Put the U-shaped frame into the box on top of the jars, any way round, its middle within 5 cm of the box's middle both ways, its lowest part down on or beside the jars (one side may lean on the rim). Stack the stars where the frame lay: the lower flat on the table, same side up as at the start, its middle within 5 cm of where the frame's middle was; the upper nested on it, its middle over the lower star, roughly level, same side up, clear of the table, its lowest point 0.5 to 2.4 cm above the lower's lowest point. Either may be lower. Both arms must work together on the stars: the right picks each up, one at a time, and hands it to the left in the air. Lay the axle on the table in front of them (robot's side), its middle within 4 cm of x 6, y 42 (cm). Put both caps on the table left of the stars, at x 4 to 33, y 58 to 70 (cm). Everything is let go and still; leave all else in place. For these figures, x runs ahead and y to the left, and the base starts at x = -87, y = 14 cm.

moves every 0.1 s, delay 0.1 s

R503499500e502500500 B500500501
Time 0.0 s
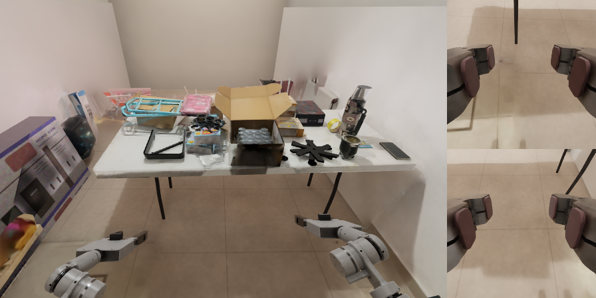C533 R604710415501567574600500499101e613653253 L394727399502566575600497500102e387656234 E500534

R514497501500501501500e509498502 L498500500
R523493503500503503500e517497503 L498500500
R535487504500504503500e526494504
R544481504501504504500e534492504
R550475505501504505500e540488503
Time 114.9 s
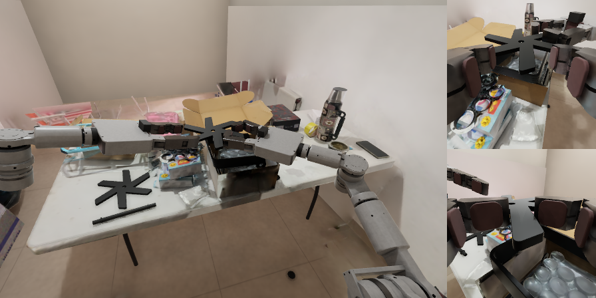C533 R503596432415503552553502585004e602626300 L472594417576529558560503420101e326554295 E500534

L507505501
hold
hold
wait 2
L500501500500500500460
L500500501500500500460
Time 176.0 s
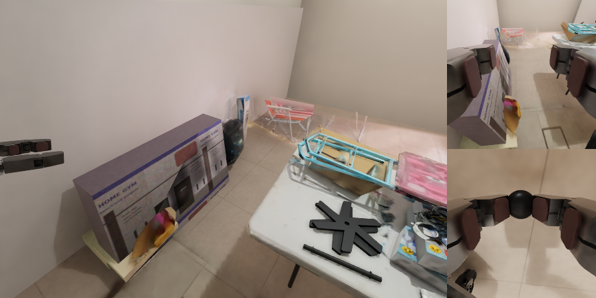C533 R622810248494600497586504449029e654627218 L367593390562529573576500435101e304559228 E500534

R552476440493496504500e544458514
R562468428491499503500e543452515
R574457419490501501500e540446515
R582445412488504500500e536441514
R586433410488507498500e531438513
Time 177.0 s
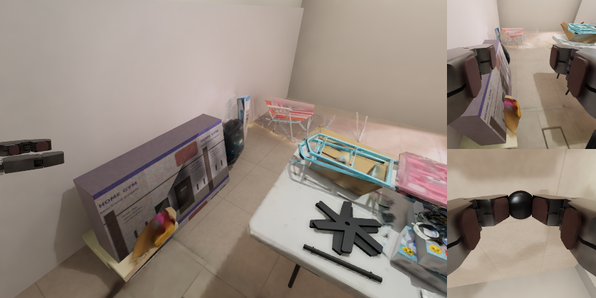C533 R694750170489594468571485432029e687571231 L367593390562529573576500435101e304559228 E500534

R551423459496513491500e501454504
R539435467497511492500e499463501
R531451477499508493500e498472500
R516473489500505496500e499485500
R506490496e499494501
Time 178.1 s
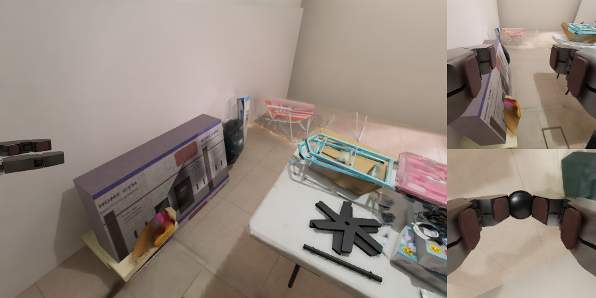C533 R716714152495594465551472419029e687548233 L367593390562529573576500435101e304559228 E500534

R525455528507498498500e493463505
R530433538509497498500e488448507
R530415548511495499500e481438509
R525402552511495498500e473433511
R515396554510495498500e465432514
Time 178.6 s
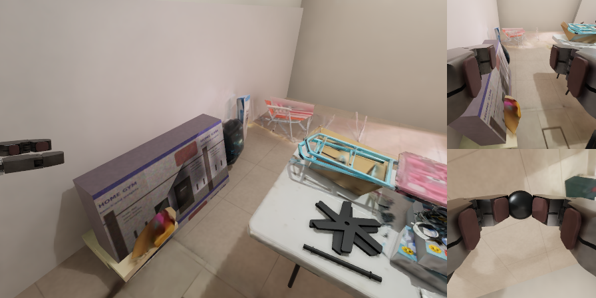C533 R727683173497598481556486418029e681525237 L367593390562529573576500435101e304559228 E500534

R508394553510494498500e460436514
R496402550509494498500e458444513
R490417541507495498500e460455512
R488437532505496499500e468468509
R493462518503497499500e480481505
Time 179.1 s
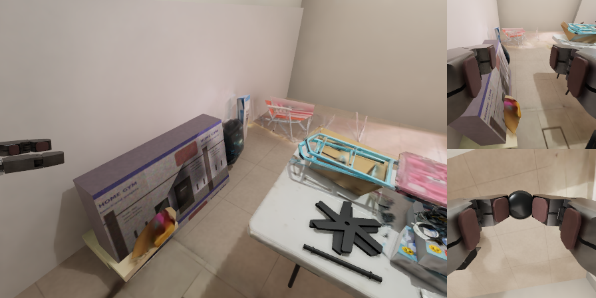C533 R726634199500600498564498423029e662497243 L367593390562529573576500435101e304559228 E500534

R499485506e492493501
R500498500
hold
hold
hold
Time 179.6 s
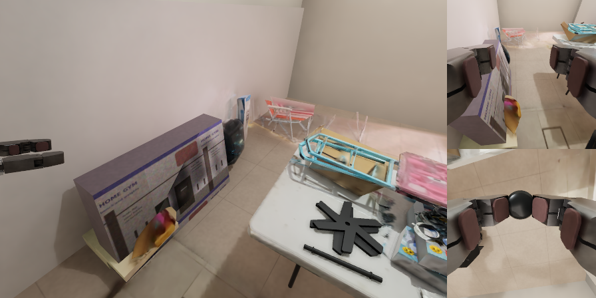C533 R724628203500600500565499424029e656492245 L367593390562529573576500435101e304559228 E500534

hold
R502493511500498499500e496497505
R506475541502492497500e482487516
R506454579504485496500e466478529
R495441611504478495500e450474542
R477440629502472496500e437476552
R455447633499469497500e429483555
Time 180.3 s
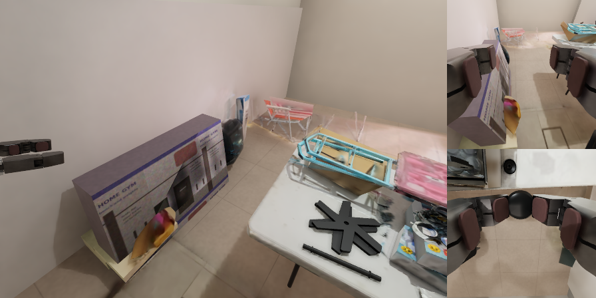C533 R723608240505600506583499444029e641484258 L367593390562529573576500435101e304559228 E500534

R436465621496469500500e428492552
R426482601495471502500e435501545
R434493571494477502500e446505534
R457500540495487502500e467505520
R483500514498495500500e487502507
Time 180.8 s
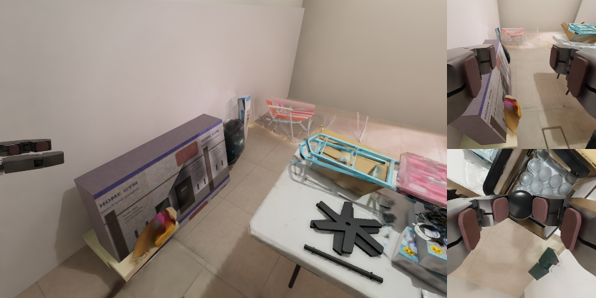C533 R690595294501600501599499490029e610481281 L366593390562529573576500435101e304559228 E500534

R497500502
hold
hold
hold
hold
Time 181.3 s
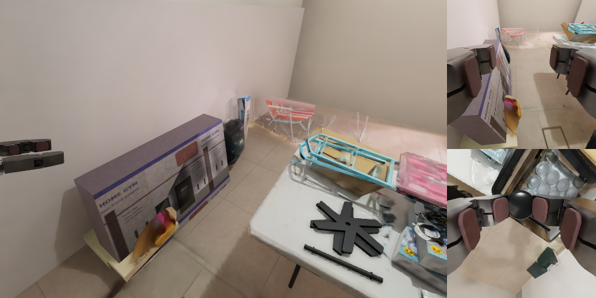C533 R687595296500600499600500492029e606482283 L367593390562529573576500435101e304559228 E500534

hold
R499500504e500500500
R496501516499496499500e495501503
R491504531498492498500e488503508
R484506546497490496500e481505511
R474509559497487495500e475507513
R462514570497483496500e472509515
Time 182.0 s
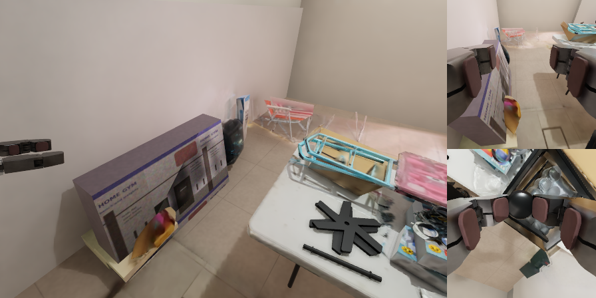C533 R682597311505600497600495504029e601483286 L367593390562529573576500435101e304559228 E500534

R448519577497481496500e470511516
R433524581498481496500e466512515
R417531579499480498500e465514514
R402536573499479500500e466515513
R390538563499480501500e467515511
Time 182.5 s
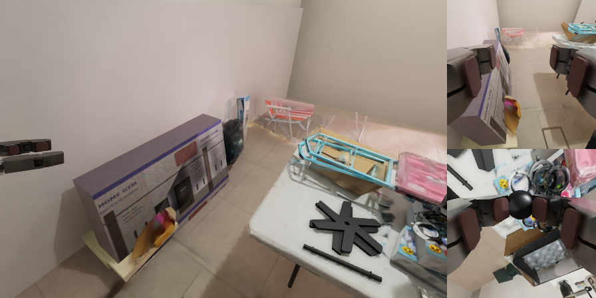C533 R648610353513599497592490538029e584489293 L367593390562529573576500435101e304559228 E500534

R381540552500481503500e468515508
R380538537500482505500e470514506
R382535523500484506500e474513505
R392530512500487506500e478511503
R410523504499490506500e483510503
